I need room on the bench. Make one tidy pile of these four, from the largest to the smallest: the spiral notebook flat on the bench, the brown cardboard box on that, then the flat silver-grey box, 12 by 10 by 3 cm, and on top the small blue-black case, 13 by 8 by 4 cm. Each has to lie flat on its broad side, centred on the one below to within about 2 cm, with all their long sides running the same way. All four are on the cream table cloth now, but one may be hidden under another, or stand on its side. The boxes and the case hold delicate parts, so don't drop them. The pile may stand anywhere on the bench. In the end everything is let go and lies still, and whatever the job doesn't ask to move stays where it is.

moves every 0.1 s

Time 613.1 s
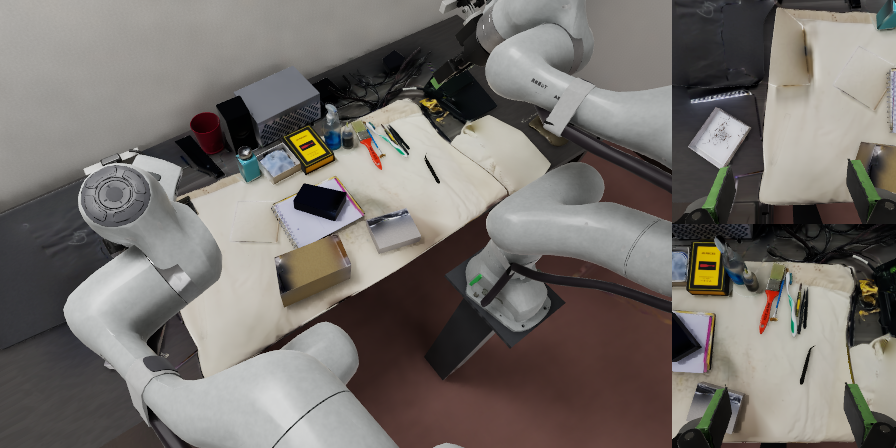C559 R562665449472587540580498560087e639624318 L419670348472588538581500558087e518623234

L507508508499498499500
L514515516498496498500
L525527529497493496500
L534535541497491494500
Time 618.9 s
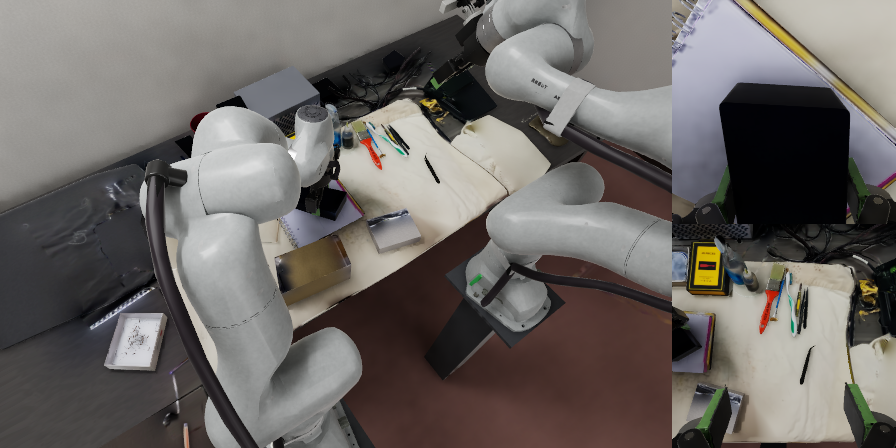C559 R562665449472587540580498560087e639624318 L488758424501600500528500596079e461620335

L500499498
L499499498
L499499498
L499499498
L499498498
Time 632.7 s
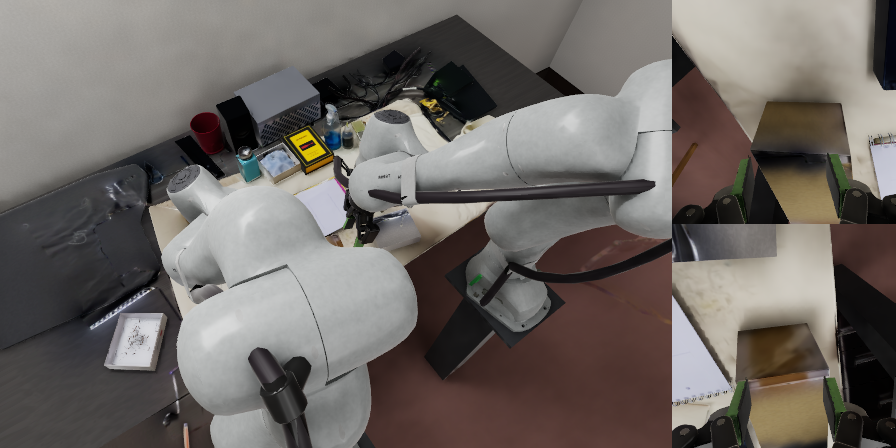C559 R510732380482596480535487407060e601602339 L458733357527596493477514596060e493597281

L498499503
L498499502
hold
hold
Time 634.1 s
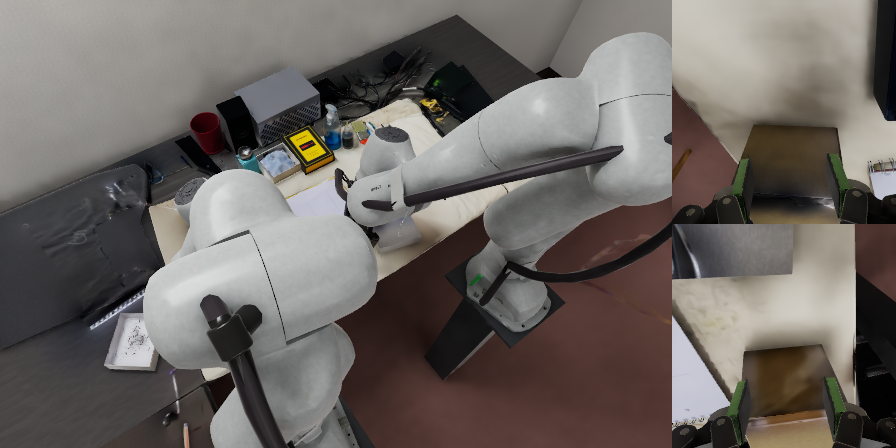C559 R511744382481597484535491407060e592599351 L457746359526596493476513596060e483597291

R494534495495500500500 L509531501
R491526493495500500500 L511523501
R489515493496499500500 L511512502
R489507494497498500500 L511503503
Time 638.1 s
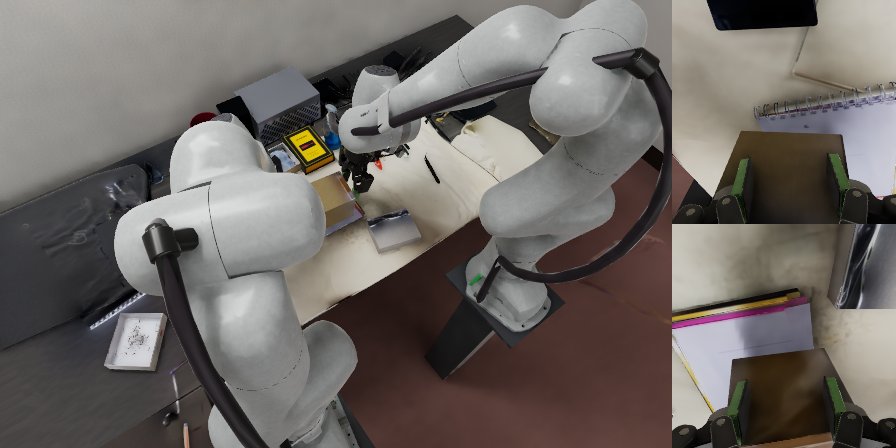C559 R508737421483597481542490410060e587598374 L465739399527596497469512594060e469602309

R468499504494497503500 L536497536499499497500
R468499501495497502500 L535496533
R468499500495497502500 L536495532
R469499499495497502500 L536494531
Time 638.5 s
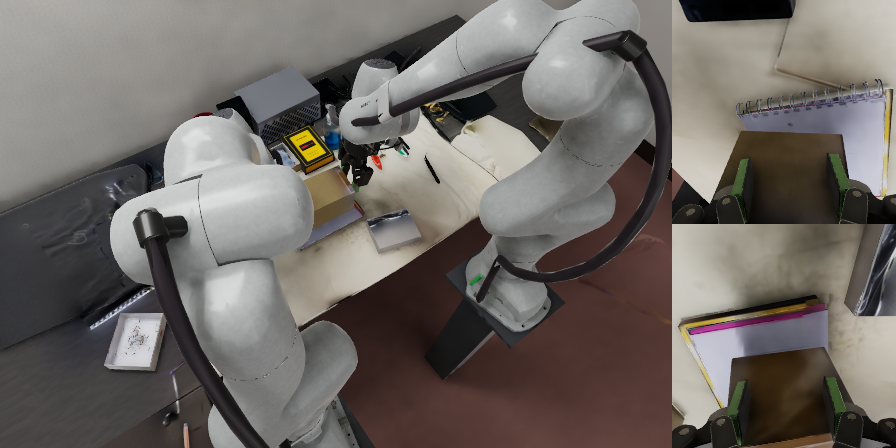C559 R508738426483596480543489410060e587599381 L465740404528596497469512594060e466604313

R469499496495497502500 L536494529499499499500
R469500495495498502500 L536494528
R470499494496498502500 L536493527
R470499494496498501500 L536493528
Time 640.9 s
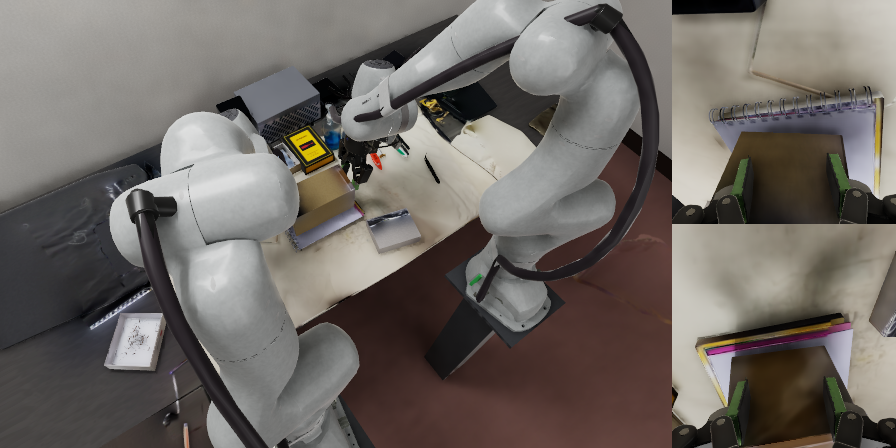C559 R508745432483596478544487411060e586602393 L466748409528596495468514594060e461609321

R468509486497499501500 L533499522
R468508485 L533498521
R469509485 L533499520
R469510485 L533500520
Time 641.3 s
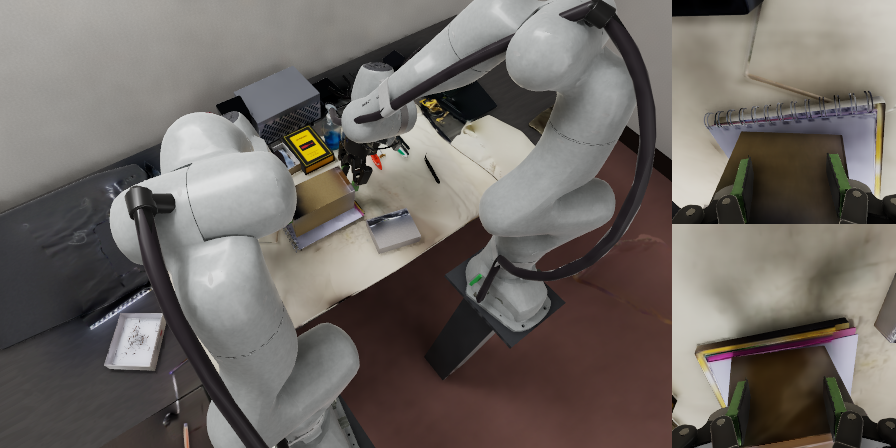C559 R508747433483596477544487411060e586603396 L466749409528596495468515593060e460610322

R469508484 L533499520
R469508484 L533499520
R469508484 L533499520
R468508484498499502500 L533499520
R468508484498499502500 L533499520
R468508484498499502500 L533499520
R468508484498499502500 L533499520
R468508484498499502500 L533499520
R477506489498499502500 L522499514
R486504493498499502500 L512500508
R498502499499500501500 L499500500
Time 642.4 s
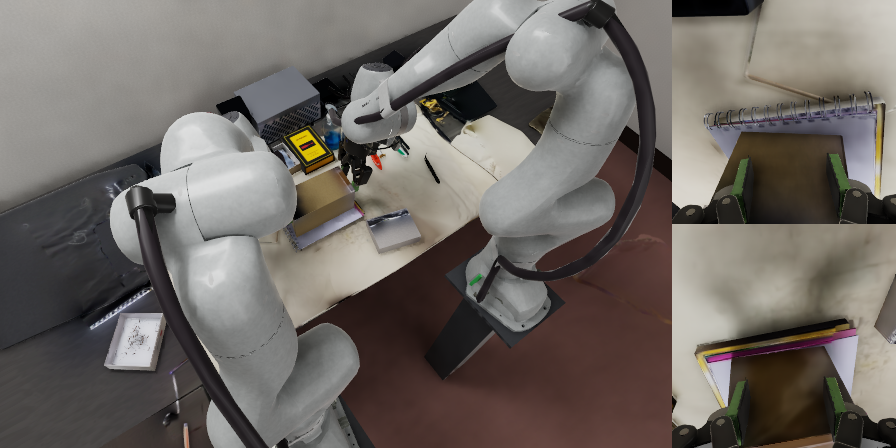C559 R508747433484596478544487411060e586603396 L466749409528596495467515593060e460610322

R509500505500500500500 L486500492500500500500
R514498507 L483498490
R518497509 L481496488
R524497502499501499500 L489481489
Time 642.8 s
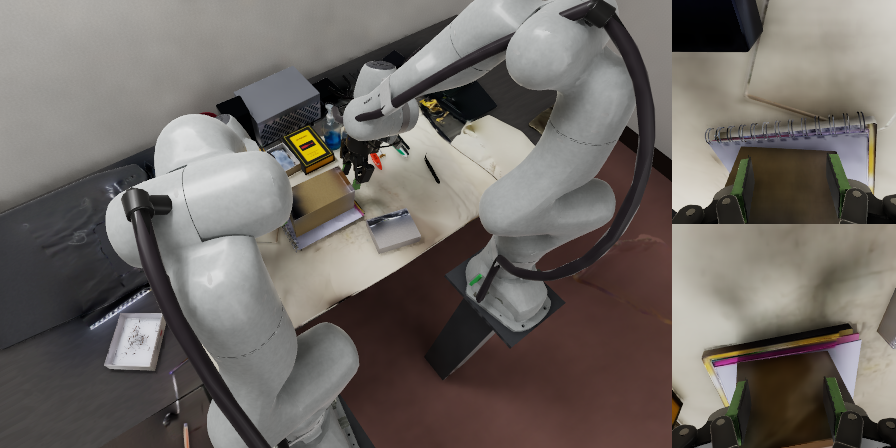C559 R510747435482596478544487411060e587603396 L460750408528596496467514593060e459610321

R528496495498501498500 L497466491
R537496485496501497500 L506443491
R545494479495502495500 L512423492
R553492475495502494500 L537423486503501500500
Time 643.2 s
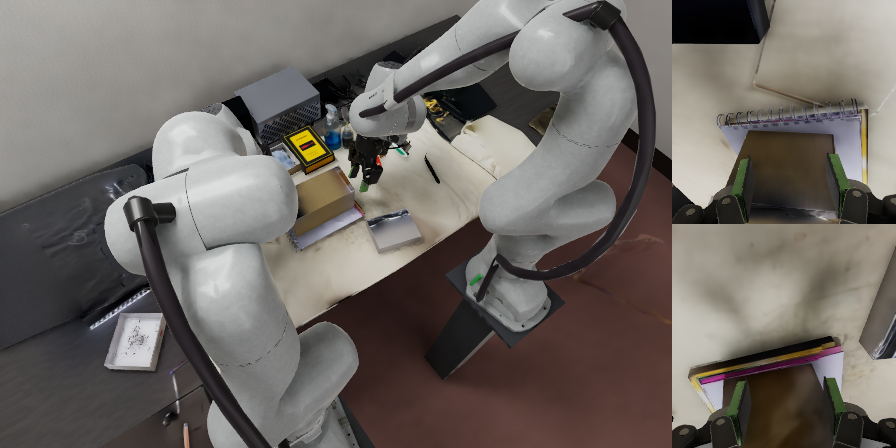C559 R517748432482594472542482411060e588602394 L460740409529596495467515593060e463607317

R558491473495503494500 L559433479505501500500
R561490472495503494500 L579456471506501500495
R562490471495503494500 L589477463506501500495
R563490472496503493460 L590490461507500501495
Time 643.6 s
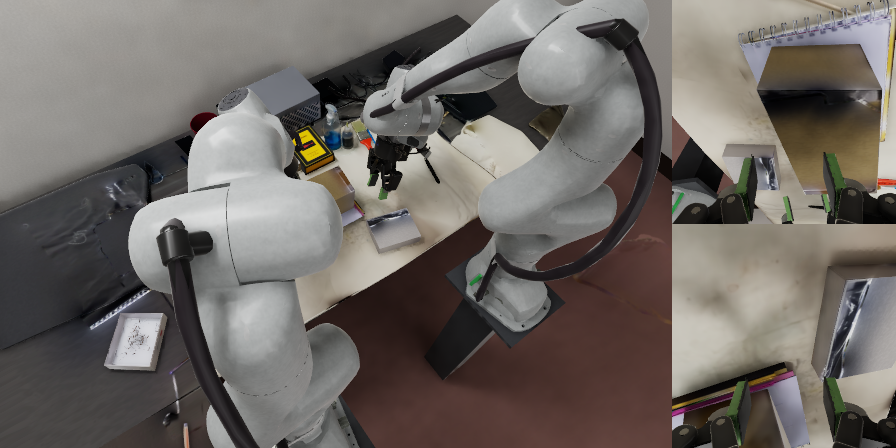C559 R530747424484593466539474412059e589599384 L484727406533594501468511594055e476600306

R562491473495504494460 L587495462508499502500
R561491473495504494460 L582503464508499502500
R561491473495504494464 L578508466508498502500
R557491474495504495480 L556527471506498503500
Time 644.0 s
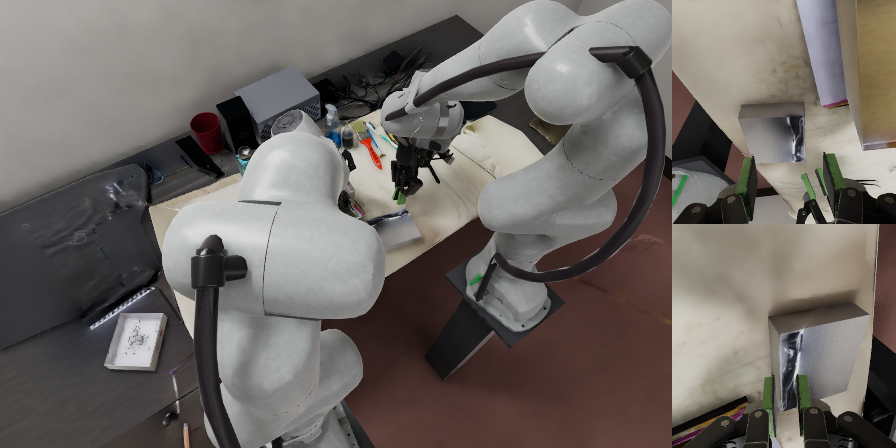C559 R545746417487591460534466412013e590598374 L511729399535593508469504595055e485599299

R553491475495504496487 L536544477504498503500
R545492478496503496500 L514550484502498503500
R539492481497503497500 L505552491
R530493485498502497500 L503543496
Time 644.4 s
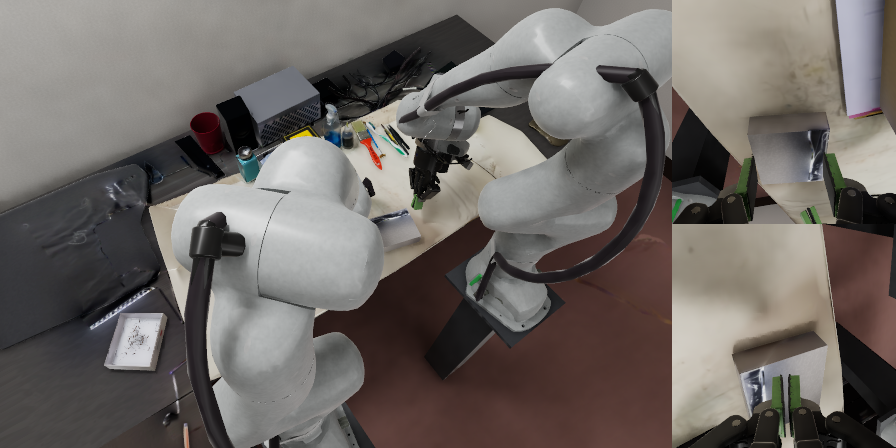C559 R556745412488589456531461413006e591597367 L516742395532594511467500594055e485600305

R525494489 L503533498
R519494492 L504519499
R515494494 L504507500
R513494495 L504499502
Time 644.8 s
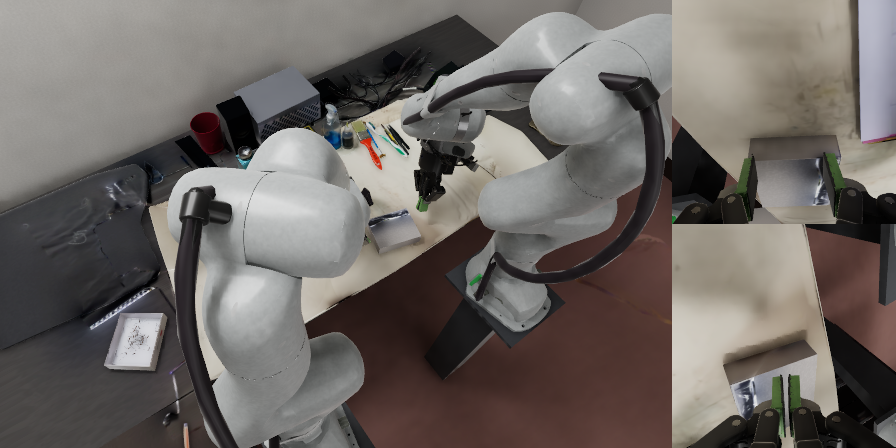C559 R558745410489589455530460413006e591597365 L517749394533594510466502594055e481603313

R512494496 L503496501
R511494496 L502496501
R510495497 L502496500
R508496498 L502497500
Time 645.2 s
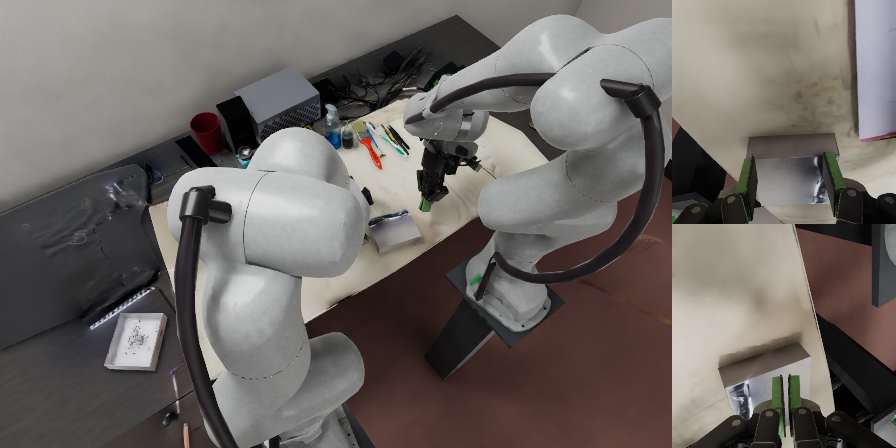C559 R560744409489589455529459413006e591598362 L517749394533594510467501594055e481603313

R505498499 L502497499
R503499500 L501497499
L500497499
L499497499
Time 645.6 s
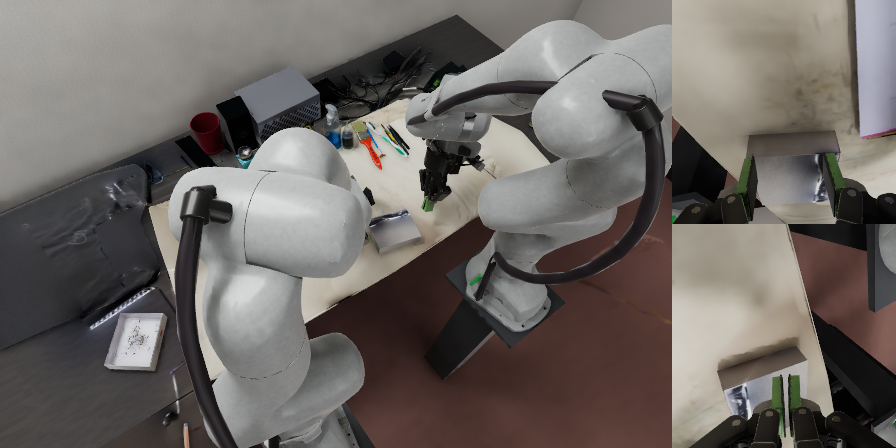C559 R562743409490589456529460413006e591598359 L518749394533594511467501594055e481603313

R498502500 L499498499
R498502500 L499498499
R498502500 L499498499
R498502500 L498498498
R498502500 L498499498
R498502500 L499499497
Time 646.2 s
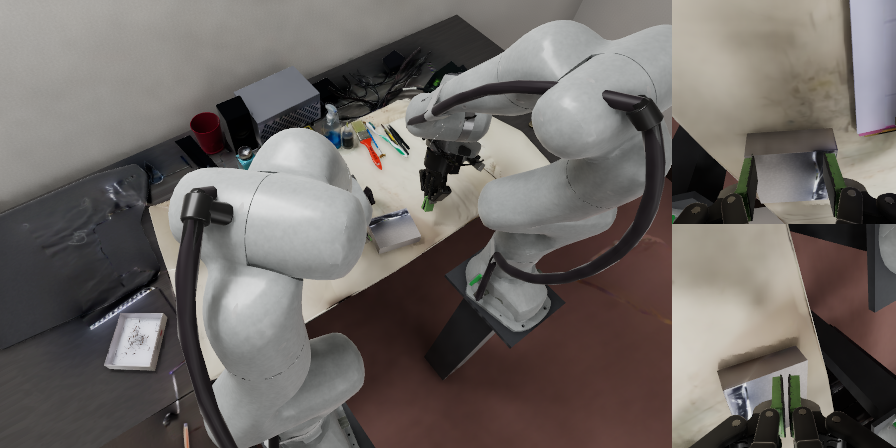C559 R562743409490589456529460413006e591598359 L518748395533594511467500595055e481602312

R498502500 L499500497
R498502500 L499501496
R498502500 L499501496
R498502500 L499501497
R498501501
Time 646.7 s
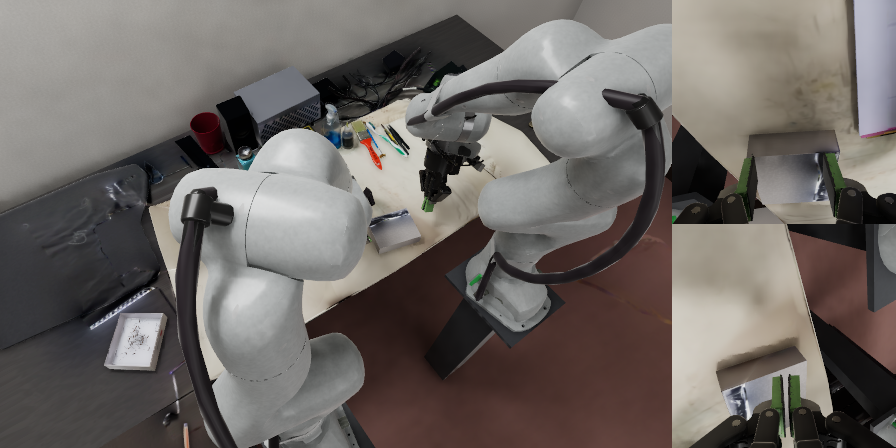C559 R561743409490589455529460413006e591598360 L517748394533594511467500594055e481602312

R498501502
R499500502
R500500502
hold
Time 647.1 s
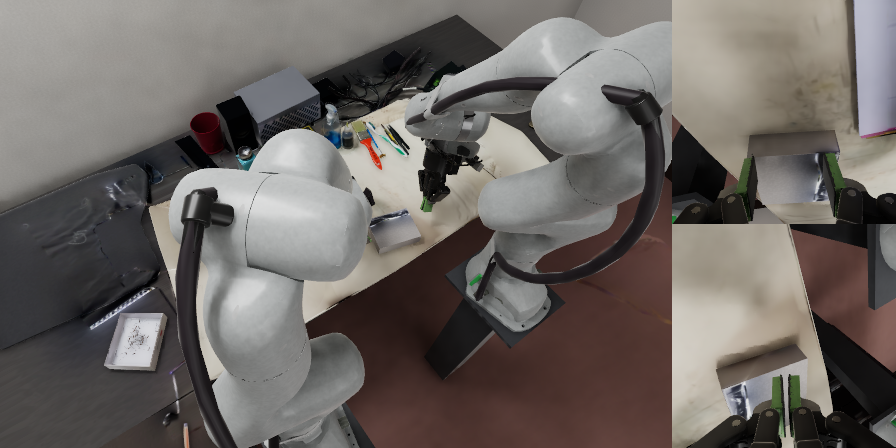C559 R561744409489589455529459413006e591598361 L517748394532594511467500594055e481602312

hold
hold
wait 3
R501505500 L502504502
R501511501 L503509504
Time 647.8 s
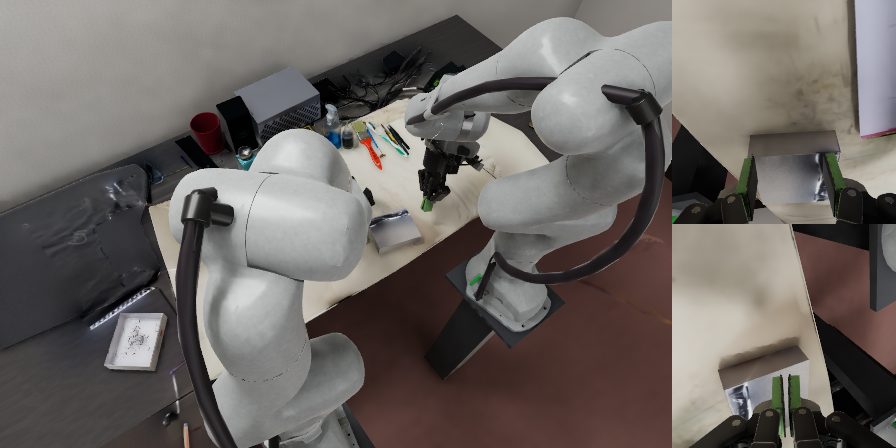C559 R561744410490589456530460413006e591598362 L517748394532594511467500594055e481602312

R501521500 L505518505
R500530498 L507527507
R499536495 L508536508
R498539494 L510542508
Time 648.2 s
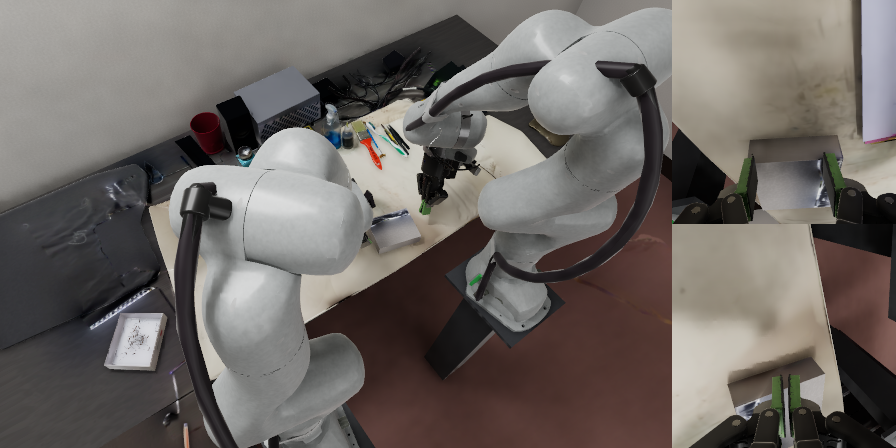C559 R561751411490590457530462412006e591598371 L518751394532594511466500594055e480604315

R494532493497501500500 L512540510
R491525492497501500500 L514535513
R490516494 L513527515
R491509497 L512521515
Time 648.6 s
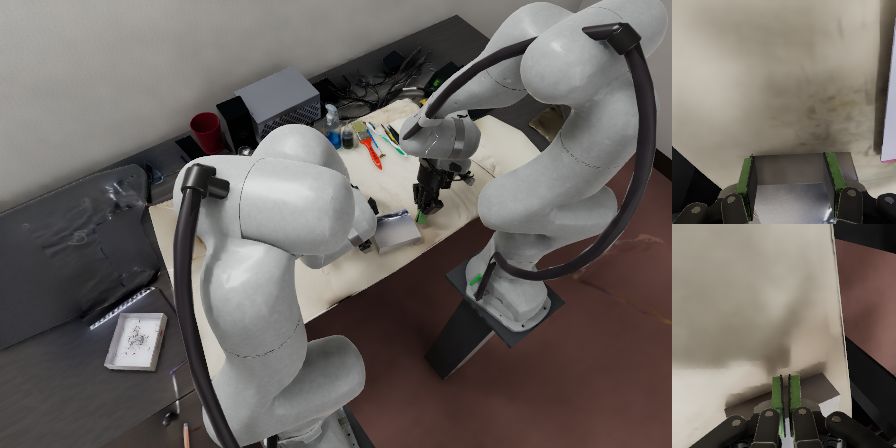C559 R559759409489589455531460414006e592599384 L520758394533594510466501594055e478607322

R494503499 L508517513
R497501500 L506515512
L504514511
L503513510
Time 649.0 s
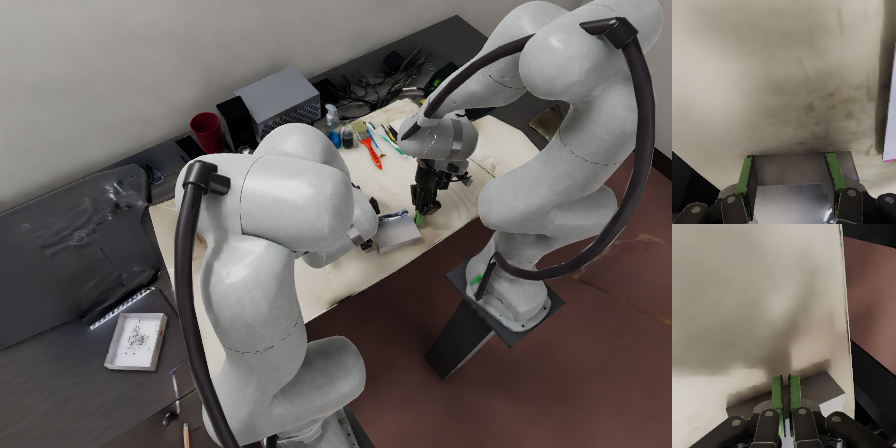C559 R558759409489589455531460414006e592599386 L521758394533594511466501594055e478608324

L503513510
L503514510
L504513508
L505512504
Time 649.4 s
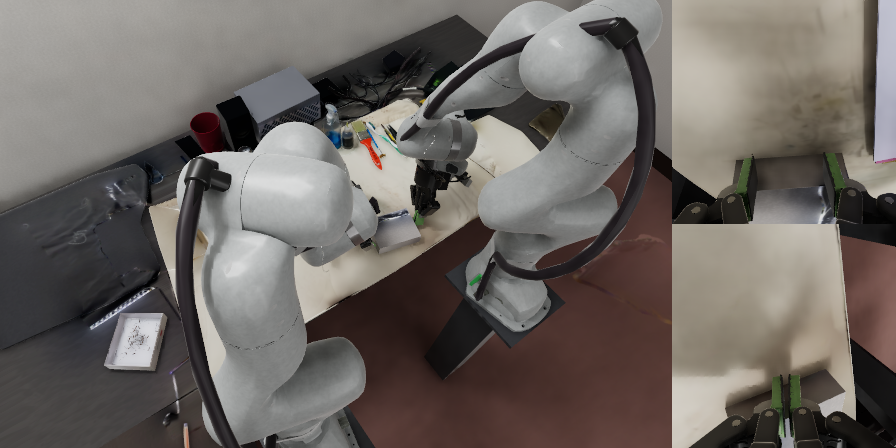C559 R558759408490589455529459413006e592599386 L521760397532594512468499595055e478609326

L505509500
L503505499
hold
L499497499
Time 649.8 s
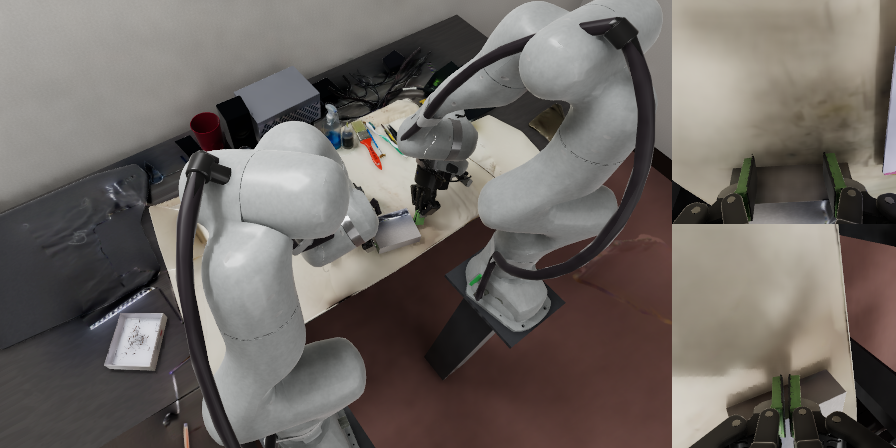C559 R558759409490589455529459413006e592599386 L523763397533594511467501594055e477612329

L499496498
L499496498
L499496498
L499496498
L499496498
L499496498
L499496498
L499497498
L499498497
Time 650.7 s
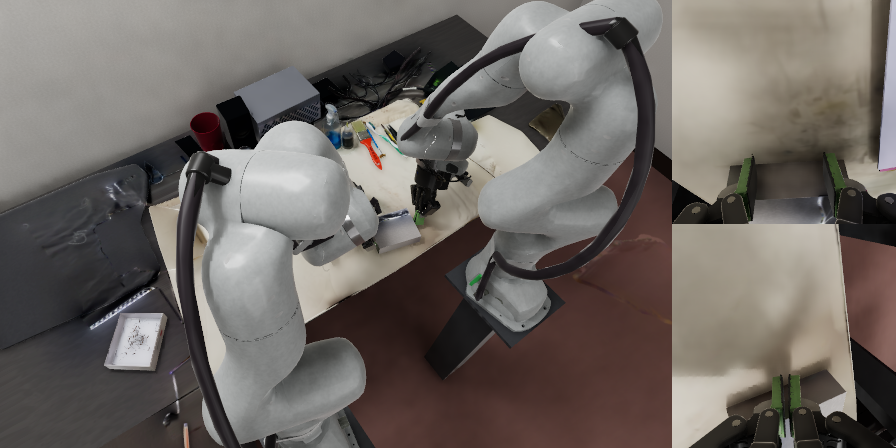C559 R558759409490589455529459413006e592599386 L522762398533594511467500594055e477611329

L499499496
L499500495
L499500496
L500500497
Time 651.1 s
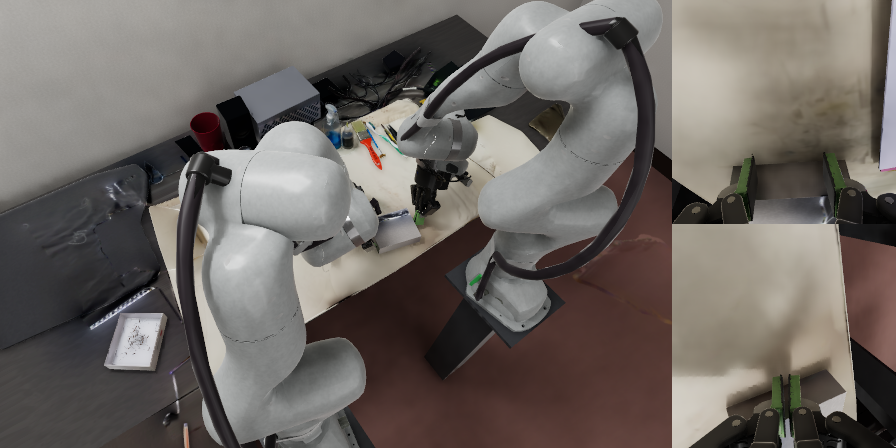C559 R558759409490589455529459413006e592599386 L522762397532594511467500594055e477611328

hold
hold
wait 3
R496499498 L505499502
R491499496499500501500 L511498503500500499500
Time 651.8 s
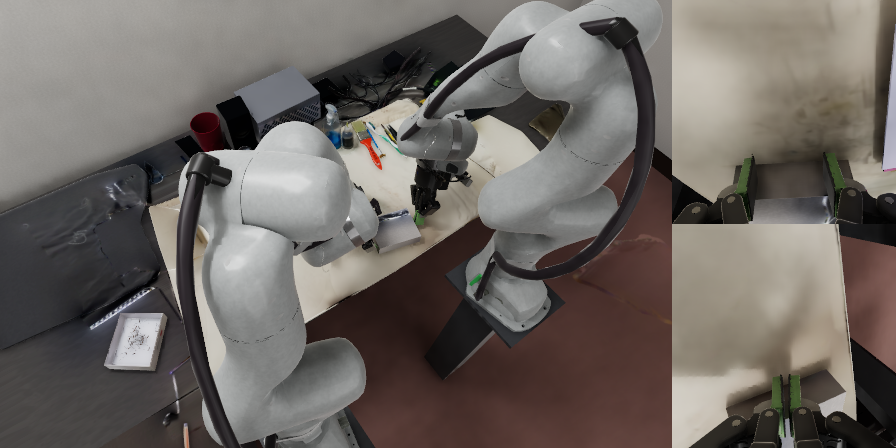C559 R558759408490589455529459413006e592599386 L523762397533594511467501594055e478611328

R487499495 L516498505
R483499495 L519497507
R478498494 L522497510501500498500
R472498492498501502500 L528496512501501497500
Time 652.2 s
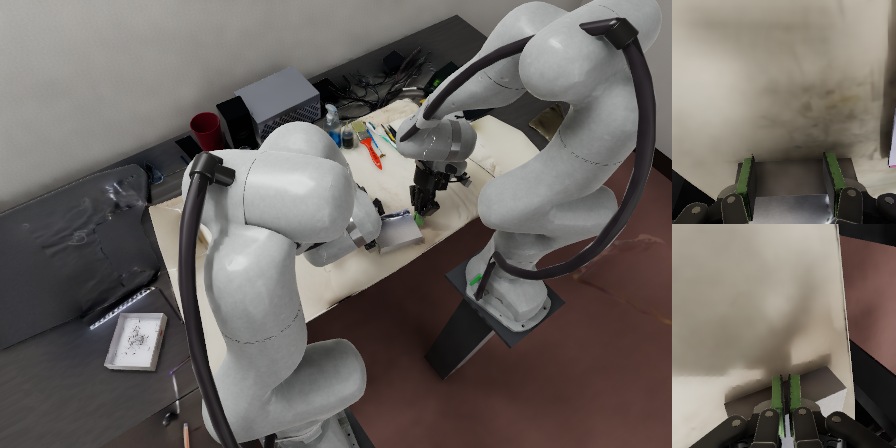C559 R557759408490589455530459414006e591599386 L524761396532594511466501594055e479611328

R469498491498501502500 L532495514501501497500
R466498491498501502500 L536494515502501496500
R467486491498501502500 L536482515502501496500
R468473492498501503500 L535470515502501496500
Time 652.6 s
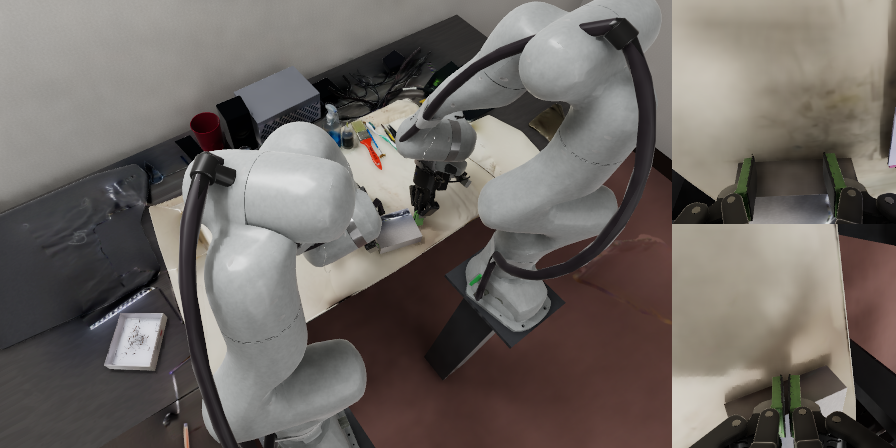C559 R557759408491589455529459413006e591599384 L524761396532594511466501594055e479610326

R469455493498500503500 L534452514502501496500
R470438492497501503500 L533436513502502496500
R471427492498501504500 L531425513502502497500
R471422492499502505500 L530421512503502497500
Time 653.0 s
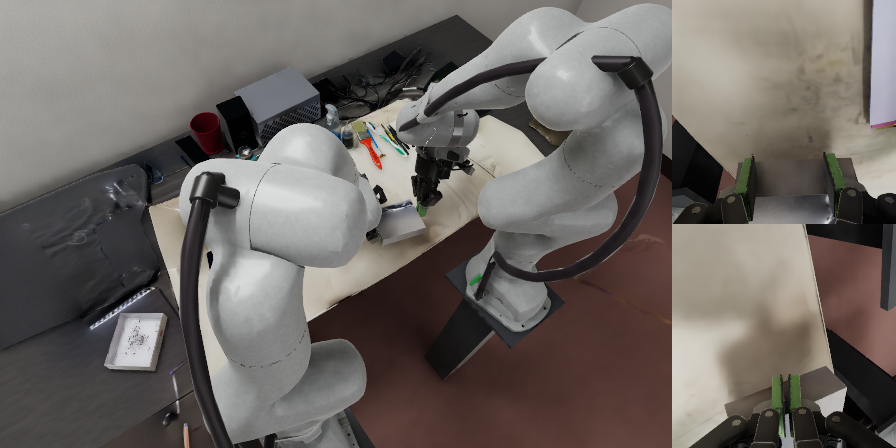C559 R558747409493588453530457415006e590598369 L525748397533594510466502594055e483604315

R463423493500501506500 L521423512503501497500
R454427494500501506500 L512429513503500498500
R454446494500502507500 L512450512502500497500
R443460497499501507500 L503465515502499497500
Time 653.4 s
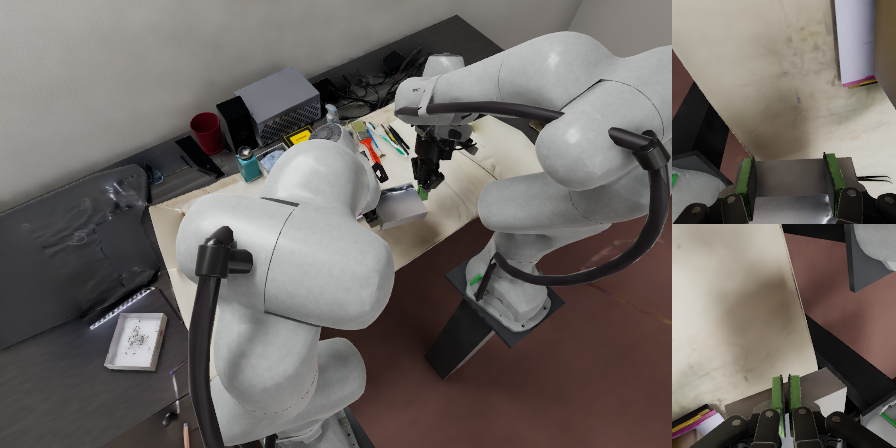C559 R555730410496590456531459414006e590600349 L522730398532594512465500594055e487598298

R436470500498500508500 L496477519502499497500
R434476501496500508500 L495484520501499496500
R427481502495499508500 L490489523501498496500
R423486502493498508500 L486491525501499496500
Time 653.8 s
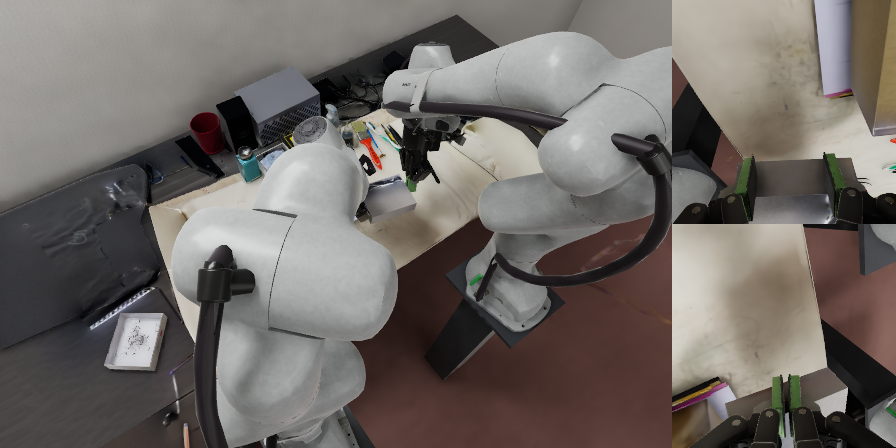C559 R546726413497591459533463413006e590600349 L514727399531594513460501592055e488598295

R425490501493498507500 L489492526501500496500
R423493503492498507500 L488491530502500496500
R423495504492498506500 L487491533503500496500
R428495503493498506500 L492491533503501496500
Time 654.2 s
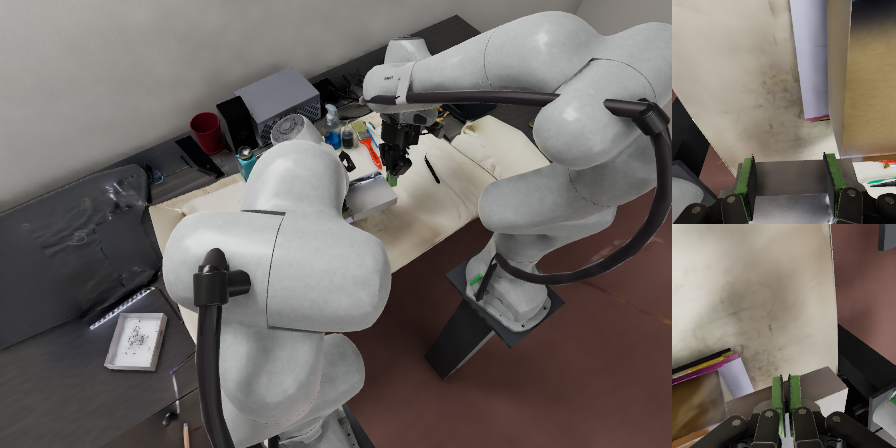C559 R534725417498591459537463415006e589598360 L502727401529595514455501589055e486598295

R426495504493498506500 L490491535503501495500
R424495505493498506500 L488492537502501495500
R428495503493498506500 L492493537502501495500
R425496503493498506500 L490495539502501495500
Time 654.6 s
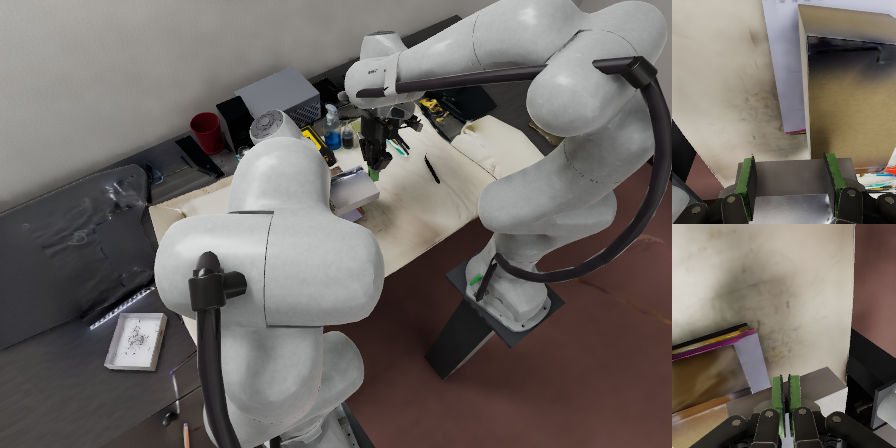C559 R523724421500591459541462417006e588598373 L492726403528595515451500587055e484598296

R426496503493499507500 L491498540502501495500
R427496501493499506500 L492500540502502495500
R437496496493500506500 L501501536502503494500
R441496494493500506500 L505502535502503494500
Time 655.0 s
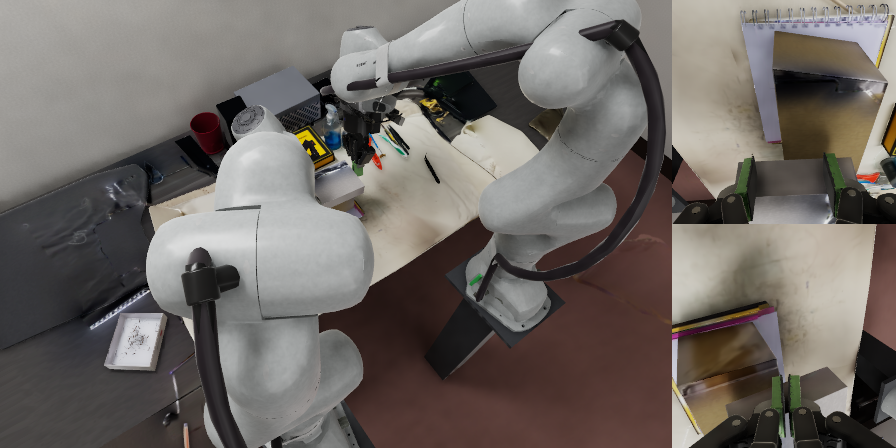C559 R513725425501591458544462419006e588600386 L483725406527595517448500585055e482598298

R444496492494501506500 L508502534502504494500
R445495492494501506500 L510501534502504495500
R447494491495501506500 L510501534502504495500
R449494490495501506500 L512501533502504495500
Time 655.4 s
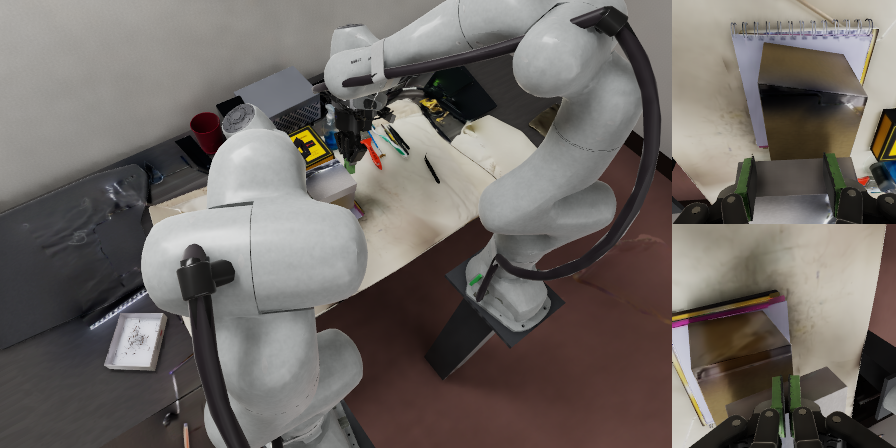C559 R508725427502591458546462420006e587602392 L478725408526595517446500584055e480598299

R451494489494501505500 L514502533502504494500
R453495488494502505500 L515502532502504494500
R453495488494502505500 L515503532502505494500
R454495488494502505500 L516502532502505495500
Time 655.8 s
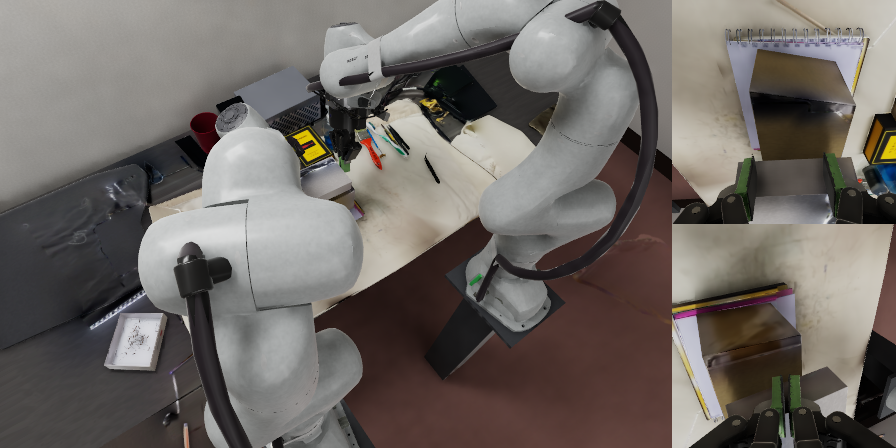C559 R505725428502591458546462420006e587603395 L475725409527595518445500584055e479598300

R457495487494502505500 L518502531502505495500
R460495486494502505500 L521502530502505495500
R463494485494502505500 L523502529501505495500
R465494485494502505500 L524502529501506495500
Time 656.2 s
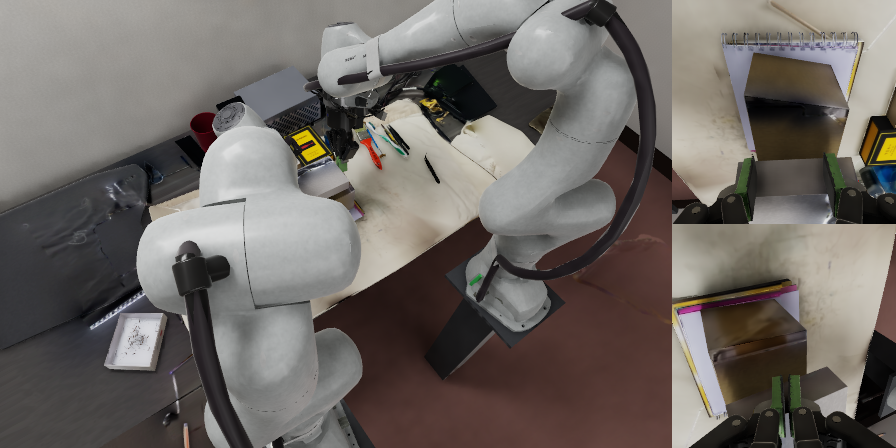C559 R504725429502591458547462420006e586604397 L474725409526595518445499584055e479599300

R465494485494502505500 L524502529501506495500
R465494485494502505500 L524503528502505494500
R465494485494502505500 L524503528502505494500
R465494484494502505500 L524503528502505494500
R465494484494502505500 L524503528502505494500
R465494485494502505500 L524503528502505494500
R465494485494502505500 L524503528502505494500
R465493485494502505500 L524503528502505494500
R463499485494503505500 L523510529502505494500
R462504486494503505500 L521517529502505494500
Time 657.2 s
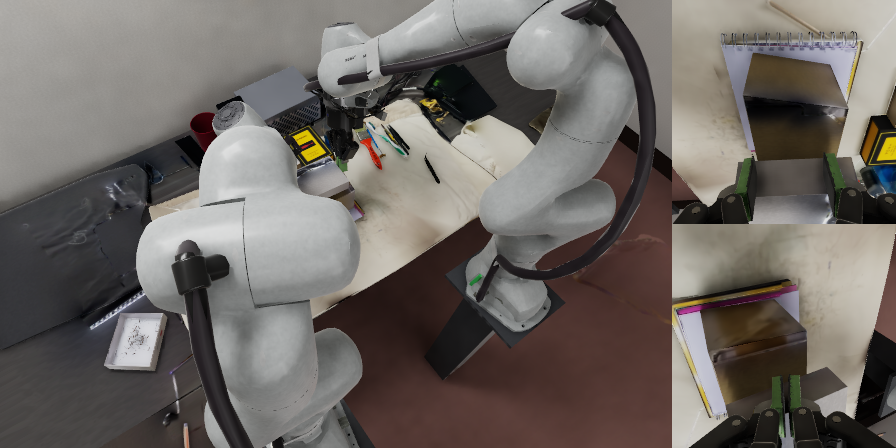C559 R504725429502590457547462420006e586604397 L474725409526595517445500584055e478599301

R460510486494503505500 L519524530502506494500
R458512487495504505500 L518528532502506495500
R458512488495504505500 L517529533503506495500
R458510489495504505500 L518527533503505495500
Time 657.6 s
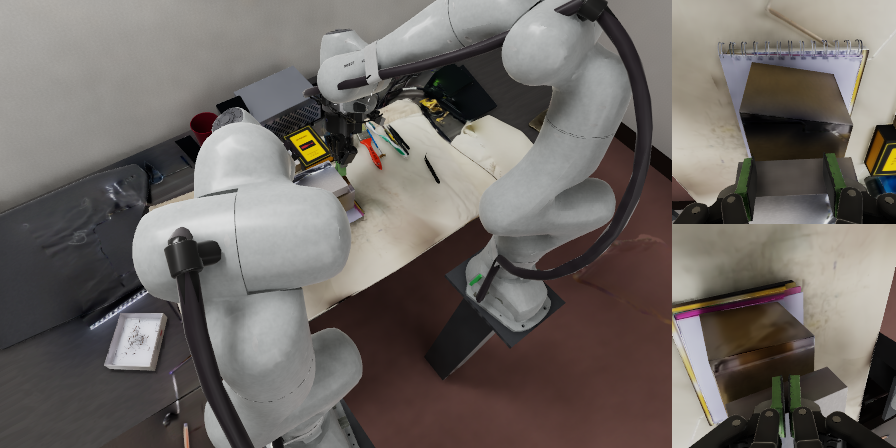C559 R503730428502590457546461420006e585605401 L473730409527595516446501584055e476600304

R459505488495503506500 L519520532503505495500
R460503488495503506500 L520517531503505496500
R461502488496503506500 L521515531503505496500
R462502487496503505500 L522514531504505496500
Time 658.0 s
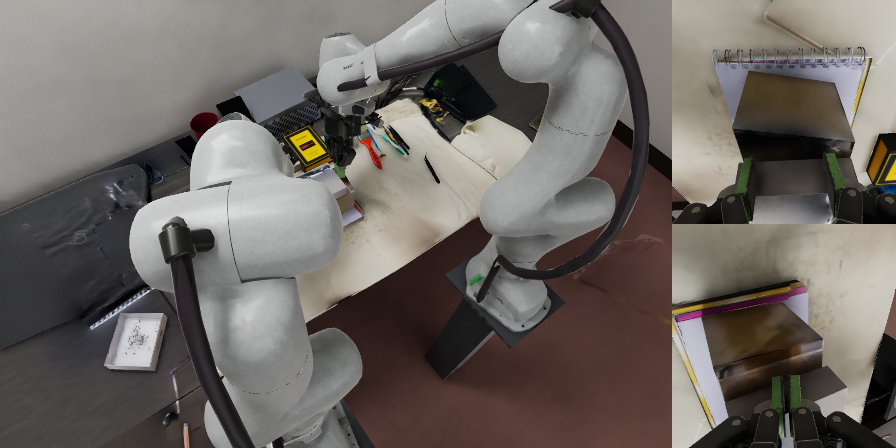C559 R502732429502590456546460421006e585607403 L472734410528595516446502584055e474601307

R462503487496503505500 L522516530504505496500
R463504486496503505500 L522517530504505496500
R463503487496503505500 L523515530504504496500
R463501487496503506500 L523512530504504496500
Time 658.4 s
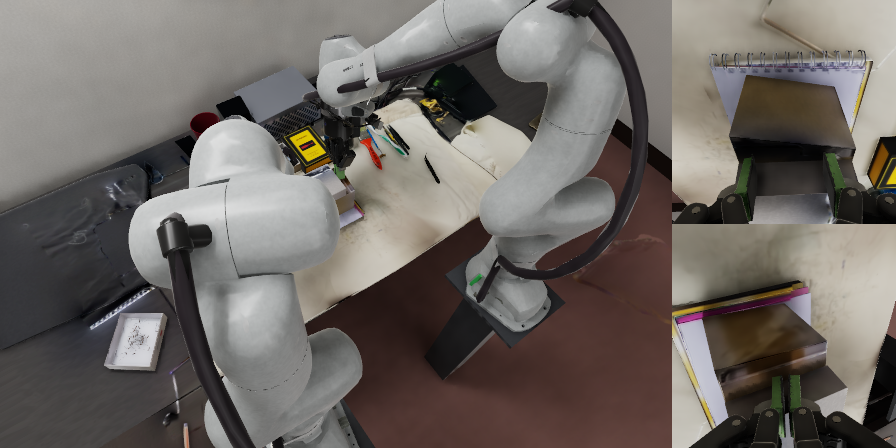C559 R502733429502590456546460420006e585607404 L472736410528595516447502585055e473601309

R463501487496503506500 L523511530504504496500
R463500486496503505500 L523511530504504496500
R464500486496503505500 L523511529503504496500
R464500486496503505500 L523511529503504496500
R464500486496503505500 L523511529503504496500
R464500486496503505500 L523511529503504496500
R464500486496503505500 L523511529503504496500
R473500490496503505500 L517508521503504496500
R483500494496503505500 L512505513503504496500
R495500500498501503500 L503502503502502498500
R507500506500500500500 L494500494500500500500
R512499509 L490498490
R516497512 L485497488
R522490515 L476497484500501502500
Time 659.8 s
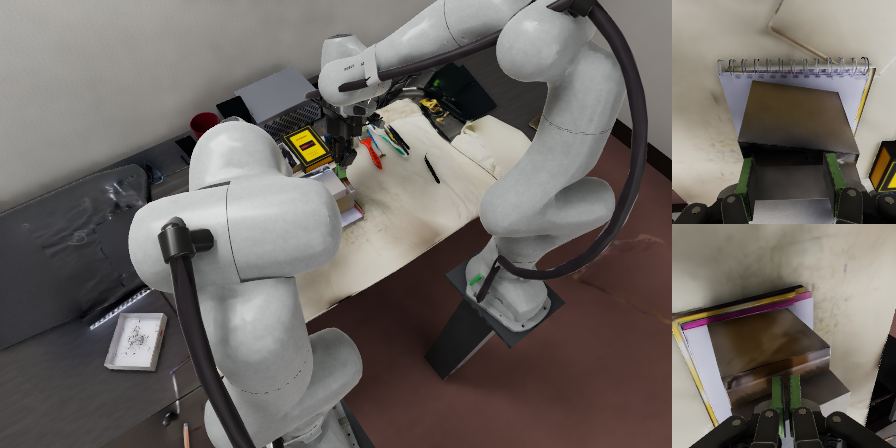C559 R504734431501590456545460420006e585607404 L470735407527595515446502584055e474601307

R527482517 L469498480499502504500
R536470523 L456501472497504508500
R543459527 L446504465496505510500
R549450531 L437509458495506512500
